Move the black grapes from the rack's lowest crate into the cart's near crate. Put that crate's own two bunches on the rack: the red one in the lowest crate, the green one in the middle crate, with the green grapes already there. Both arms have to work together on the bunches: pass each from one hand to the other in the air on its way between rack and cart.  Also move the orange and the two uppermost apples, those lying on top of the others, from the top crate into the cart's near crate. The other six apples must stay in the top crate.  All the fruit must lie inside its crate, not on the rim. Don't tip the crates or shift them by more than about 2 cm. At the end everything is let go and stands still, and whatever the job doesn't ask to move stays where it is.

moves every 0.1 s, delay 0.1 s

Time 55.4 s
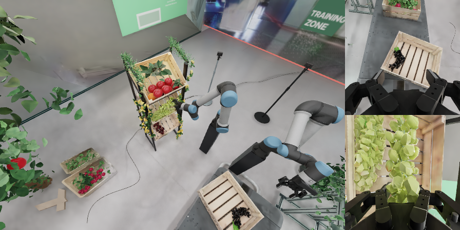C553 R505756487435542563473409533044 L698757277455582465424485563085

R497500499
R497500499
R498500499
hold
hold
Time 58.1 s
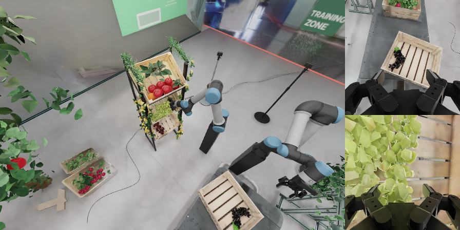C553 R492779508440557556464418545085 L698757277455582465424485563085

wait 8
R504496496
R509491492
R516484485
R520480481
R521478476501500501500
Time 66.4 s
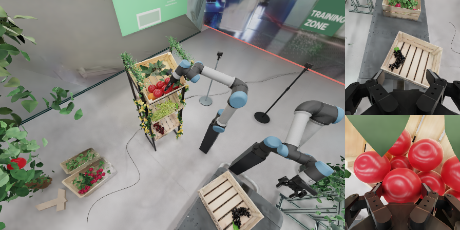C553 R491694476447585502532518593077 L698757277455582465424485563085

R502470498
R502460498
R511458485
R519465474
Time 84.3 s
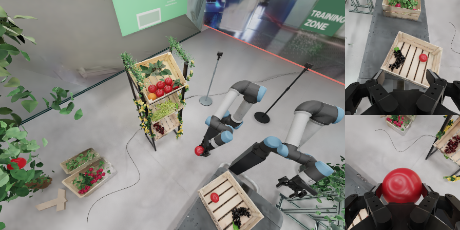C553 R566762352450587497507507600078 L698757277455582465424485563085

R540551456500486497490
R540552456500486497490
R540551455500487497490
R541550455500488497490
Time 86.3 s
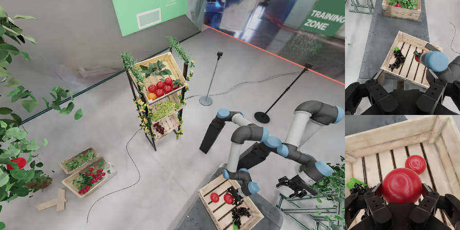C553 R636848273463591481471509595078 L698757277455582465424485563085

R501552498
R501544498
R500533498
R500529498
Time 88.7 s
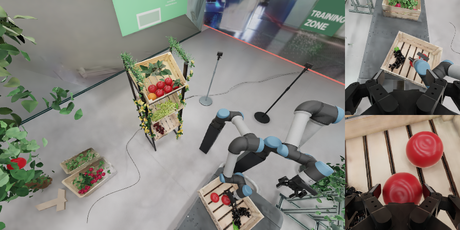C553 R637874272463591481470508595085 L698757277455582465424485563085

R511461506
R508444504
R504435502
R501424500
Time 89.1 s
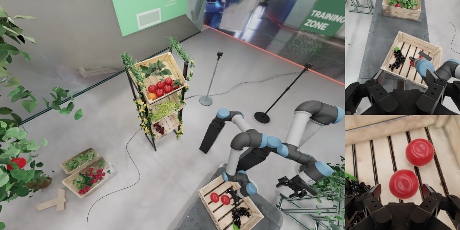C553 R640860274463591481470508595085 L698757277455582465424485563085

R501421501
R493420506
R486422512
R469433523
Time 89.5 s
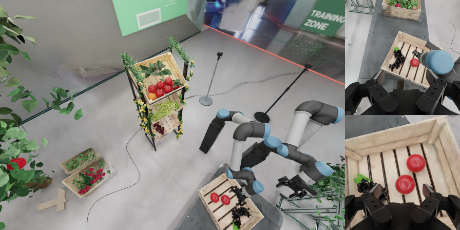C553 R639834275463591481470508595085 L698757277455582465424485563085

R458444532
R446457540
R444461542
R442464543
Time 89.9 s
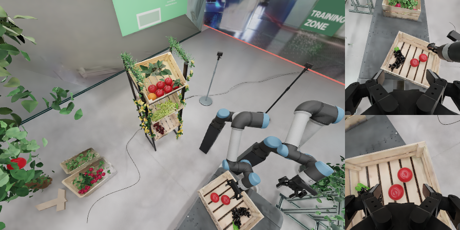C553 R624815286463591481470508595085 L698757277455582465424485563085

R443464543
R443464543
R444464543
R444463544500499500500
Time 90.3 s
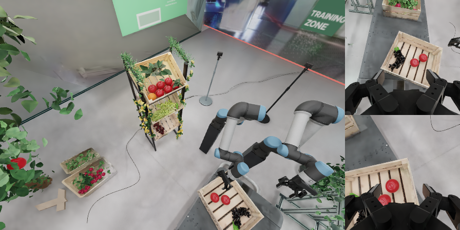C553 R604803300463591481470508595085 L698757277455582465424485563085

R445462545500498500500
R447460546501496500500
R450460547501495500500
R452459548502494500500
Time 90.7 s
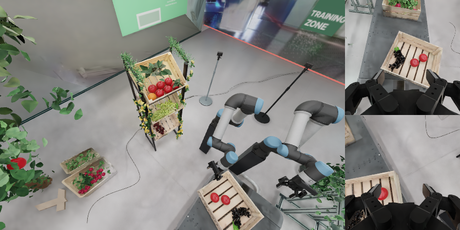C553 R584790316463591480467508594085 L698757277455582465424485563085

R453458549502493500500
R455457549503491500500
R456456550503490500500
R459455551504489500500
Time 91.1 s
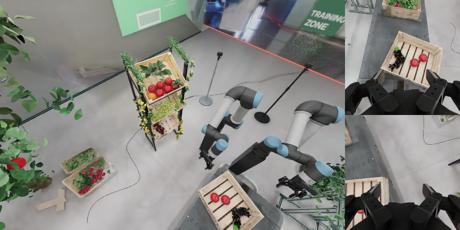C553 R569777331465591479460505591085 L698757277455582465424485563085

R460454551504488500500
R462452551504486500500
R463451551504486500500
R465450552505485500500
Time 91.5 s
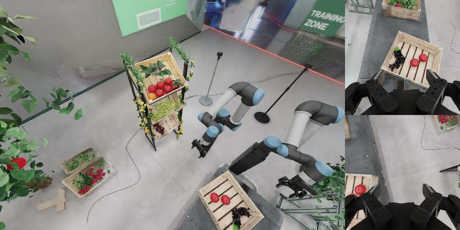C553 R552759351469593479445500583085 L698757277455582465424485563085

R466449551505484500500
R467449552505483500500
R467449552505483500500
R467449552505484501500
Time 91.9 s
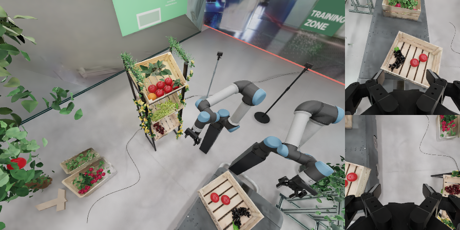C553 R540742369474594479429496570085 L698757277455582465424485563085

R467448551505484501500
R468449551505484501500
R467449552505483500500
R467450552505483500500
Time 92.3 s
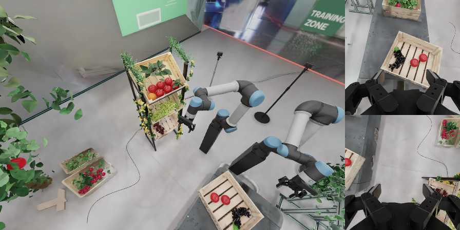C553 R529726385477595480418492556085 L698757277455582465424485563085

R466450552505484500500
R467451551505484500500
R467451551506484500500
R467452551506483500500
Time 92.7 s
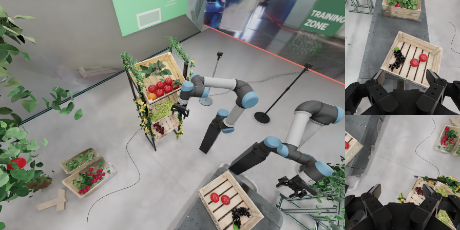C553 R515706406481597483407488535085 L698757277455582465424485563085

R466452552506483500500
R462460555504485500500
R459466556504488501500
R453484558503493502500
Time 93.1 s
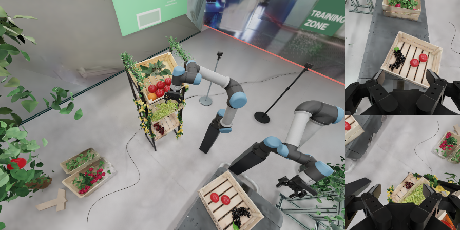C553 R502690425484598485402486515085 L698757277455582465424485563085

R450494558502496502500
R448507558501498502500
R447509557500499503500
R452511551500500503500
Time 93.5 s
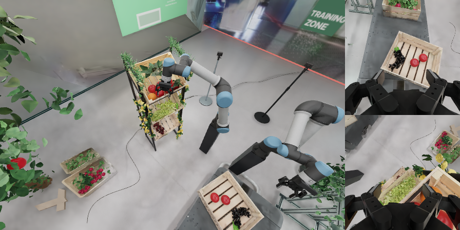C553 R484688445482598487402483509085 L698757277455582465424485563085

R455510547500500503500
R465508537
R470507532500500502500
R480504521
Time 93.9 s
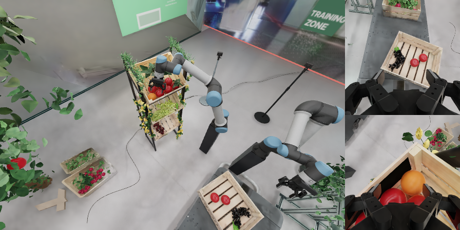C553 R469692461479597487402480509085 L698757277455582465424485563085

R485503516
R494501507
R498501504
hold
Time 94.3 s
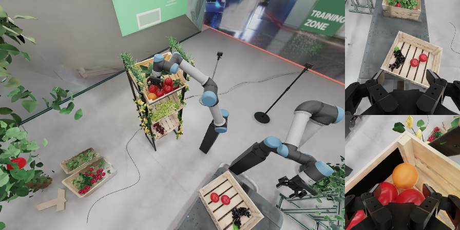C553 R464693466478597487403479509085 L698757277455582465424485563085

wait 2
R496506499
R491513498500500499500
R485526496500500496500
R484534495500500494500
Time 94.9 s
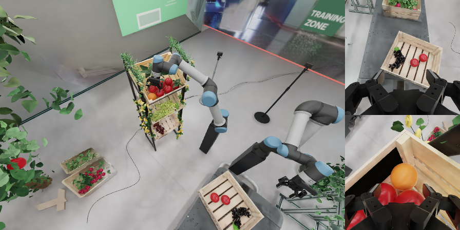C553 R462695466479597487402480509085 L698757277455582465424485563085

R488535495500500494500
R493531495500500495500
R497522497
R497517497
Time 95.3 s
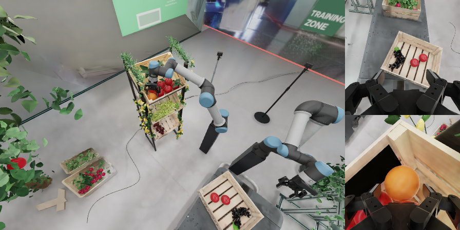C553 R458706464485598487401486509085 L698757277455582465424485563085

R499510499
R500506498
R501502499500500500460
R500501499500500500460
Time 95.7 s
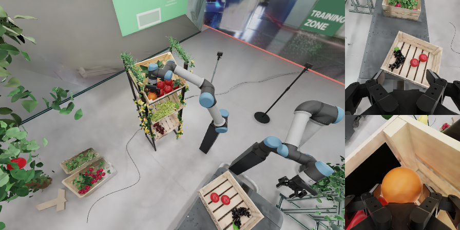C553 R457711464486598486401487509084 L698757277455582465424485563085

R501498499500500501460
R502495498500500500460
R502495498500500500460
R502497498500500500460
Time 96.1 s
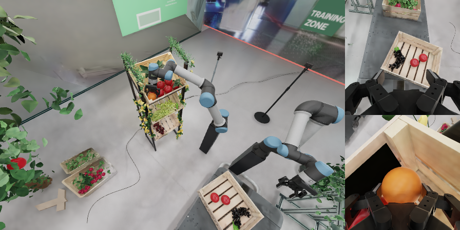C553 R457710464485598486401487509076 L698757277455582465424485563085

hold
hold
hold
hold
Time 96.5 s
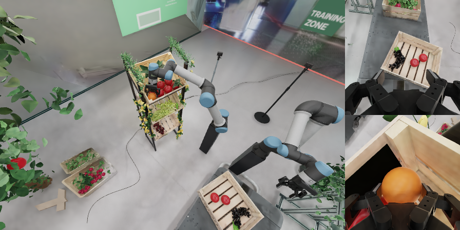C553 R458709464485598486401486509076 L698757277455582465424485563085

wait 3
R503493497
R505486494
R509476489
R511470487
R513468485500500501490
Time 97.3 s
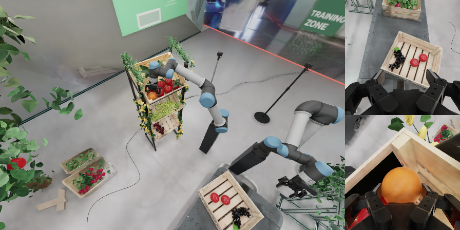C553 R460704461485598486401486509076 L698757277455582465424485563085

R512468486500500503490
R515465483501500507490
R517459481501500511490
R526454471502500516490
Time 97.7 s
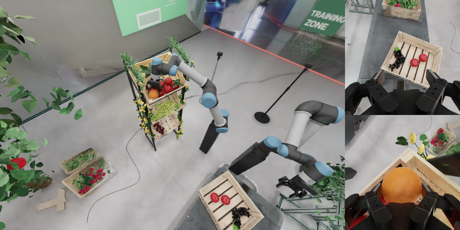C553 R465692455480597487402481509076 L698757277455582465424485563085

R532452464502500519490
R541471451501500515490
R544491445500500509490
R546511440
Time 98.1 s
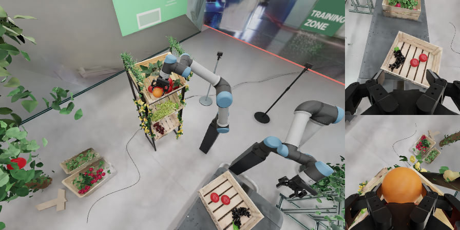C553 R477678441462592488408462509076 L698757277455582465424485563085

R546514440
R546521443500502499490
R547525446500503499490
R548535453499506498490
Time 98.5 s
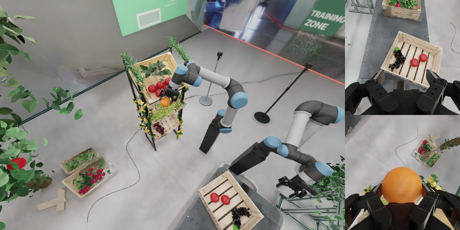C553 R493684420461591488408461510076 L698757277455582465424485563085

R549540459498508497490
R548548465498511496490
R548550468498512496490
R548552470498513496490
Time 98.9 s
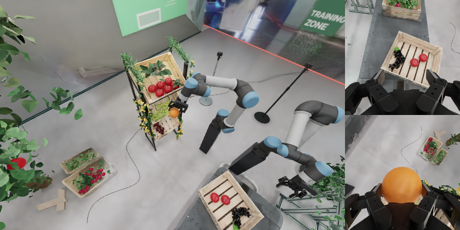C553 R511699405463592490408465520076 L698757277455582465424485563085

R548552470497513495490
R548552470497513495490
R547553470497512495490
R548552470497512496490
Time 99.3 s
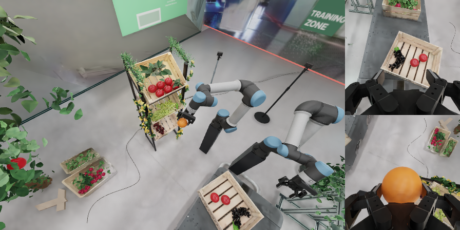C553 R528718394467594493411472536076 L698757277455582465424485563085

R548553470497512496490
R548552470498513496490
R547553470498513495490
R547552469498513495490
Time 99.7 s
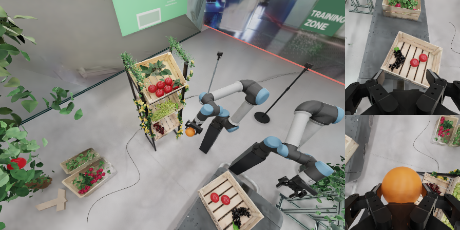C553 R545736383471596494416478550076 L698757277455582465424485563085

R548553470497512495490
R548553470497512496490
R548554470497513495490
R547555469498513495490
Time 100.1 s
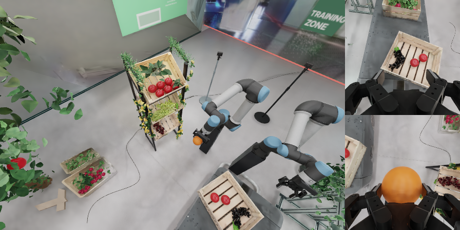C553 R563755372476597494424485563076 L698757277455582465424485563085

R547555470498513495490
R547555470498512496490
R548554470497512495490
R548554468498512495490
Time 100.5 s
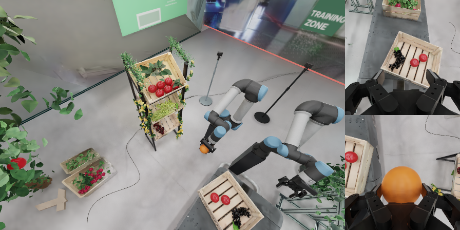C553 R580773361480598494434491575076 L698757277455582465424485563085

R548554468498512495490
R548552465499510496490
R547551464498509497490
R547550461499507497490
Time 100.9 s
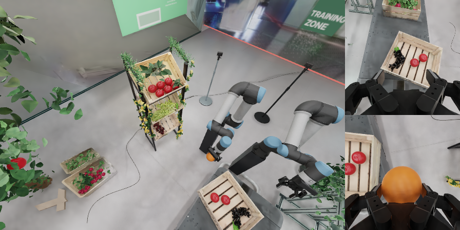C553 R595789351484599494444496583076 L698757277455582465424485563085

R547549460499507497490
R547547457500505498490
R546545455499504499490
R545542452
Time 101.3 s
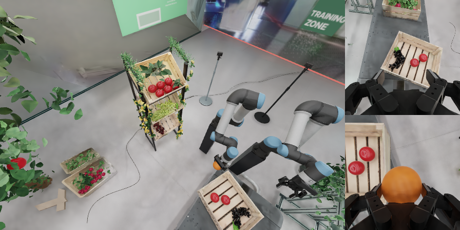C553 R614808334487599493452499588076 L698757277455582465424485563085

R544541451
R544540449
R543540450
R541543451
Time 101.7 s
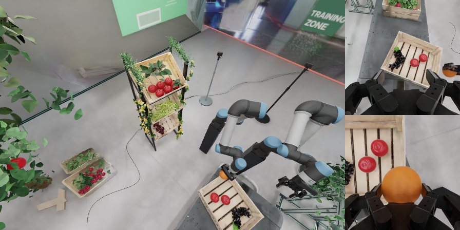C553 R630822317487599493453500588076 L698757277455582465424485563085

R540547453
R531558463
R523566473
R510569488
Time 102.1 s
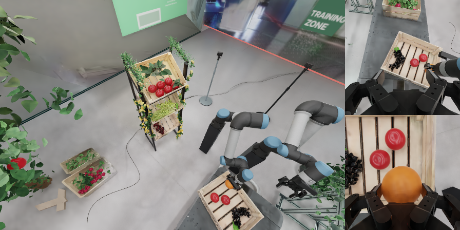C553 R643840301487599493453500588076 L698757277455582465424485563085

R504566495
R499555500
R499547500
R499537500
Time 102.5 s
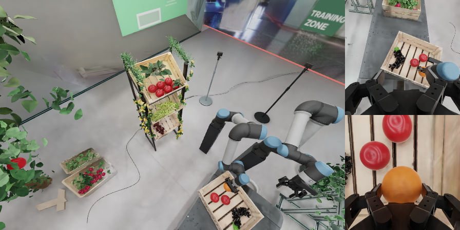C553 R645861299487599493453500588076 L698757277455582465424485563085

R499533500
R499525500
R499521500
R499512500500501500514
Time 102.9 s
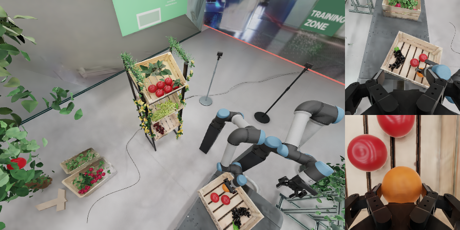C553 R645871299487599493453500588076 L698757277455582465424485563085

R499507500500501500509
R499502500500500500509
R499502500501500500505
R499502501
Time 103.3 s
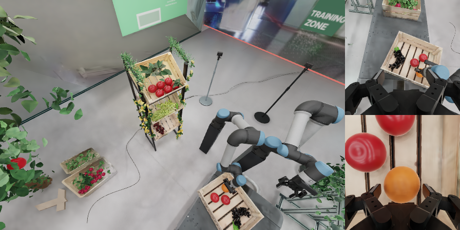C553 R645873299487599493453500588085 L698757277455582465424485563085

R499502501
hold
hold
hold
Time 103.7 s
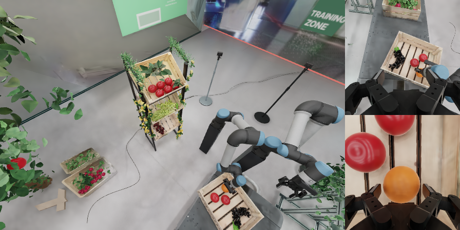C553 R645874299487599494453500588085 L698757277455582465424485563085

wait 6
R501493500
R502486500
R503472501
R504463502
R504449501
R503442500
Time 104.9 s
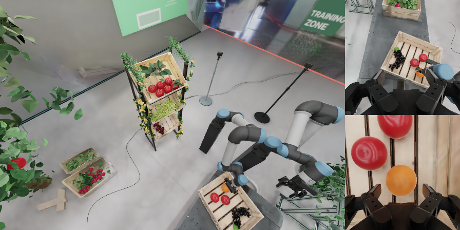C553 R646865300487599494453499588085 L698757277455582465424485563085

R502433500
R501429500
R501432500
R501438500
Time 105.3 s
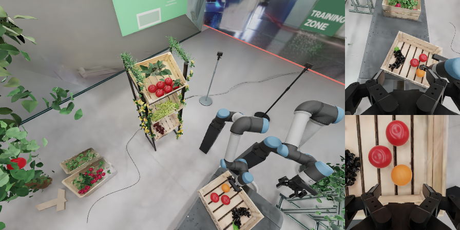C553 R646842300487599494453499588085 L698757277455582465424485563085

R502451501
R501458500
R501470499
R501477499
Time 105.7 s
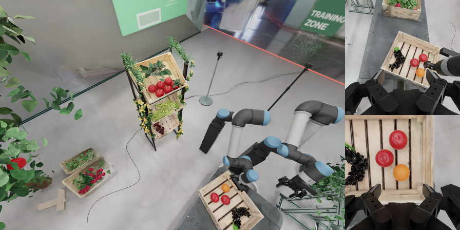C553 R646826300487599494453499588085 L698757277455582465424485563085

R501487499
R501492499
R501495499
R501496499
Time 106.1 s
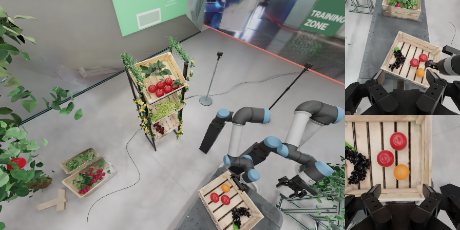C553 R646822300487599495453499588085 L698757277455582465424485563085

R501496499
R501498499
hold
hold
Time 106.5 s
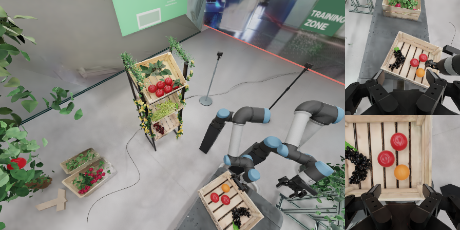C553 R646822300487599494453499588085 L698757277455582465424485563085

hold
hold
hold
hold
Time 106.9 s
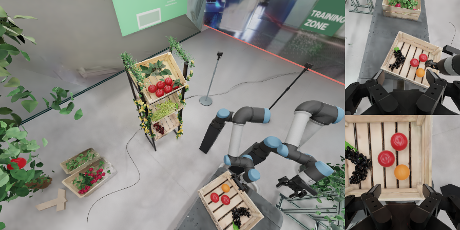C553 R646821300487599494453499588085 L698757277455582465424485563085

hold
hold
hold
hold
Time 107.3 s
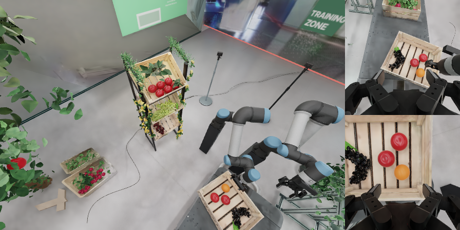C553 R646821300487599494453499588085 L698757277455582465424485563085

hold
hold
hold
hold
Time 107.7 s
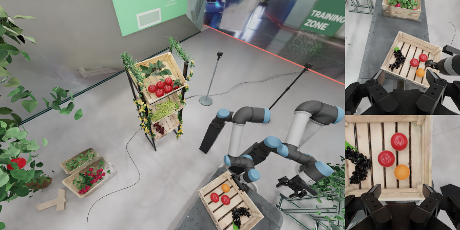C553 R646821300487599494453499588085 L698757277455582465424485563085

done
